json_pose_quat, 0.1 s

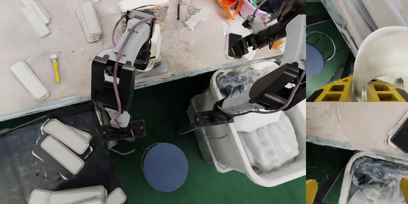R 261 -342 229, 31 12 -94, 34 -94 0, 93. L 264 110 147, -4 2 -100, 95 -32 -5, 14. Camera -100 159 769, 28 -12 -95, -15 -99 8
{"right": {"position": [0.261, -0.342, 0.229], "rotation": [0.032, -0.971, -0.172, -0.165], "gripper": 0.093}, "left": {"position": [0.264, 0.110, 0.147], "rotation": [0.019, -0.811, -0.585, 0.012], "gripper": 0.014}}

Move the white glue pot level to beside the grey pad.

{"right": {"position": [0.261, -0.342, 0.228], "rotation": [0.031, -0.971, -0.172, -0.165], "gripper": 0.094}, "left": {"position": [0.285, 0.135, 0.162], "rotation": [-0.038, -0.796, -0.604, -0.023], "gripper": 0.000}}
